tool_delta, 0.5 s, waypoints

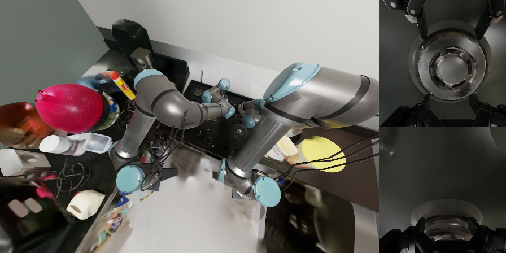R 255 838 459, -54 80 27, -44 0 -90, 84. L 150 832 512, -15 99 7, -43 0 -90, 77. Camera 855, -4 93 37, 100 4 0

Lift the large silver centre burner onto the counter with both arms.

R499500504500500500501 L505501499500500500501
